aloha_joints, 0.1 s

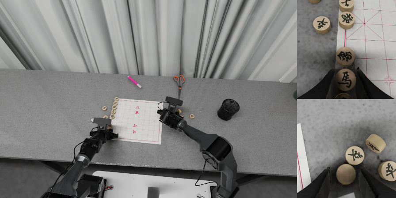R joints 46 113 -88 -34 57 75, 386 -59 25, 52 -13 -84, -26 -96 -1, 36. L joints -5 59 -24 1 17 -5, 263 284 24, 64 -3 -76, -4 -100 1, 25. Camera -116 43 905, 56 3 -82, 6 -100 0
[-0.091, 1.033, -0.417, 0.011, 0.300, -0.094, 0.25, 0.808, 1.974, -1.530, -0.591, 0.990, 1.313, 0.36]

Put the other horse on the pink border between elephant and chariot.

[-0.091, 1.033, -0.416, 0.012, 0.300, -0.098, 0.18, 0.806, 1.985, -1.518, -0.587, 0.976, 1.309, 0.36]
